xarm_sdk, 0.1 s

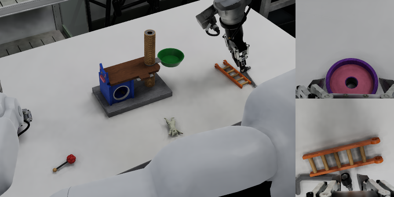R 529 -323 21, -5 -29 -96, 98 -21 1, 26. L 660 354 20, 70 -14 -70, -18 -98 1, 88. Camera -211 454 807, 64 -39 -66, -52 -85 0
right.set_servo_cartesian([529.0, -323.4, 21.0, 179.5, 17.1, 77.8])
right.set_gripper_position(250)
left.set_servo_cartesian([659.8, 354.2, 20.5, 179.4, -45.2, -10.2])
left.set_gripper_position(849)

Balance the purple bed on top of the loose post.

right.set_servo_cartesian([529.8, -326.2, 18.0, 179.4, 17.2, 77.4])
right.set_gripper_position(0)
left.set_servo_cartesian([659.9, 355.4, 20.6, 180.2, -45.0, -10.7])
left.set_gripper_position(457)
